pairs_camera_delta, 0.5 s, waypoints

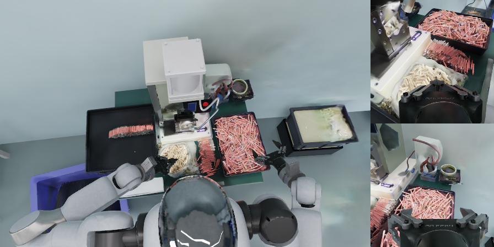R 341 93 1148, -28 -50 82, 93 -35 10, 102. L -41 172 1213, 60 -12 79, 57 76 -32, 2. Camera 1288, -2 -38 -92

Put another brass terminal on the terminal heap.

L: position x=+0 y=+7 z=+13 rotation rx=-0.3 ry=+0.0 rz=-0.1 grip=+12
